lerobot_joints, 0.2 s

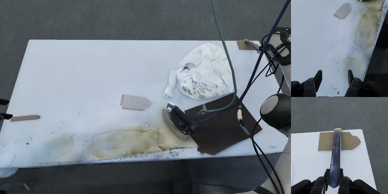R joints -35 73 7 -44 18 145 -42, 807 -748 93, 56 -3 -82, -8 -100 -1, 22. L joints -23 -41 51 -147 4 120 84, 377 424 302, 19 -43 -88, -91 -42 1, 55. Camera 116 24 877, 46 -8 -89, -6 -100 7
{"right_j1.pos": -34.8, "right_j2.pos": 72.9, "right_j3.pos": 7.3, "right_j4.pos": -43.8, "right_j5.pos": 17.5, "right_j6.pos": 145.2, "right_j7.pos": -42.2, "right_grip.pos": 25, "left_j1.pos": -22.5, "left_j2.pos": -40.9, "left_j3.pos": 51.4, "left_j4.pos": -147.1, "left_j5.pos": 3.6, "left_j6.pos": 120.3, "left_j7.pos": 84.0, "left_grip.pos": 61}

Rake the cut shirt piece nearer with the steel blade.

{"right_j1.pos": -34.9, "right_j2.pos": 70.7, "right_j3.pos": 6.9, "right_j4.pos": -48.2, "right_j5.pos": 17.5, "right_j6.pos": 146.9, "right_j7.pos": -42.7, "right_grip.pos": 0, "left_j1.pos": -22.5, "left_j2.pos": -40.9, "left_j3.pos": 51.4, "left_j4.pos": -147.1, "left_j5.pos": 3.6, "left_j6.pos": 120.3, "left_j7.pos": 84.0, "left_grip.pos": 61}
